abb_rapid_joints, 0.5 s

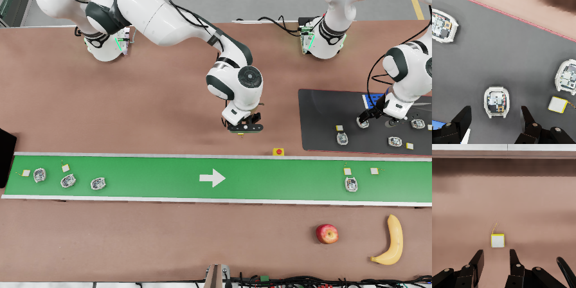R joints 50 55 8 -64 -7 119 58, 430 112 77, -1 0 -100, 1 -100 0, 38. L joints 8 4 8 -153 -2 155 1, 396 649 60, -2 0 -100, 30 -95 0, 67. Camera 859 22 1055, -33 -1 -94, 0 100 -2
T_ROB_R: MoveAbsJ [49.7,54.8,8.4,-63.8,-7.1,118.8,58.3], vmax, fine, tool0;
T_ROB_R: g_MoveTo 37.8;
T_ROB_L: MoveAbsJ [8.2,3.7,7.7,-152.6,-2.0,155.2,0.8], vmax, fine, tool0;
T_ROB_L: g_MoveTo 67.3;

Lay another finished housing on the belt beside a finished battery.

T_ROB_R: MoveAbsJ [49.9,55.1,8.3,-63.4,-7.2,119.0,58.4], vmax, fine, tool0;
T_ROB_R: g_MoveTo 38.2;
T_ROB_L: MoveAbsJ [8.0,2.3,8.2,-154.4,-1.2,156.8,-0.5], vmax, fine, tool0;
T_ROB_L: g_MoveTo 66.7;
